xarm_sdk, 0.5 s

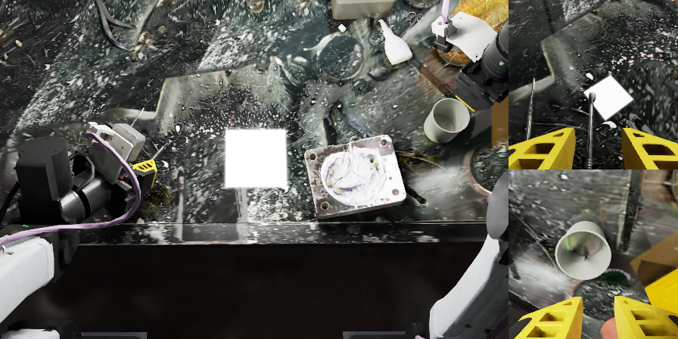R 373 -342 129, 1 0 -100, 70 -72 1, 22. L 291 162 61, 65 -51 -57, -60 -80 4, 30. Camera 8 -9 861, 32 -1 -95, 0 -100 0
right.set_servo_cartesian([373.5, -341.5, 129.3, 179.6, -0.7, 44.2])
right.set_gripper_position(197)
left.set_servo_cartesian([291.4, 162.0, 61.1, 175.7, -55.4, -33.1])
left.set_gripper_position(273)

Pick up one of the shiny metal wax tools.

right.set_servo_cartesian([371.2, -340.0, 131.8, 180.3, 0.2, 44.9])
right.set_gripper_position(185)
left.set_servo_cartesian([297.2, 155.4, 50.3, 179.0, -59.0, -37.7])
left.set_gripper_position(267)
